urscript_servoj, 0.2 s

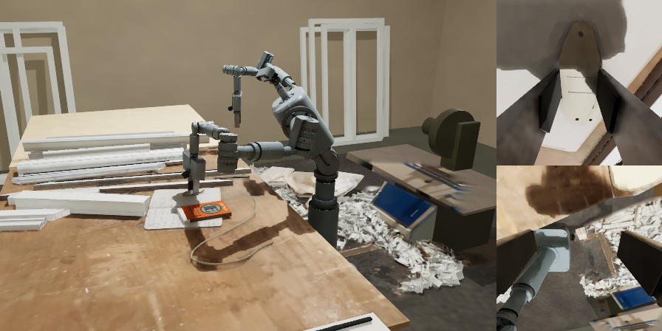R joints 64 37 -6 -114 114 98 62, 446 -371 174, 0 0 -100, 1 -100 0, 87. L joints -48 49 14 -109 -96 75 -103, 608 297 29, 7 -9 -99, 59 -80 11, 36. Base. Head 24 58. Camera 278 2141 830, 4 -94 -34, -100 -4 0
servoj([1.1209, 0.6464, -0.1121, -1.9925, 1.9858, 1.7178, 1.0771]) # right
rq_move(2) # right
servoj([-0.8390, 0.8540, 0.2520, -1.9085, -1.6760, 1.3151, -1.8016]) # left
rq_move(150) # left
set_base([0.000, 0.000, 0.0000])
set_head([0.4243, 1.0104])

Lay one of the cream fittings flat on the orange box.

servoj([-0.8566, 0.8540, 0.2429, -1.9068, -1.6997, 1.3328, -1.7990]) # left
rq_move(164) # left
set_base([0.000, 0.000, 0.0005])
set_head([0.4215, 1.0103])
